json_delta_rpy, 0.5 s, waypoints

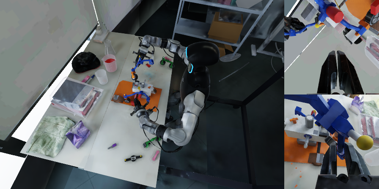R 343 -120 203, 24 85 -46, 94 -8 33, 10. L 311 106 148, 48 -86 -16, 57 45 -68, 0. Camera 200 532 902, 9 -53 -85, -99 -16 0

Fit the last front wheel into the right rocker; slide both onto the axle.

{"right": {"position": {"x": -5.4, "y": -12.3, "z": -59.2}, "rotation": {"roll": -39.4, "pitch": -13.4, "yaw": 15.2}, "grip": 0.00}, "left": {"position": {"x": -10.5, "y": -7.4, "z": -53.2}, "rotation": {"roll": -4.0, "pitch": -0.1, "yaw": -1.7}}}
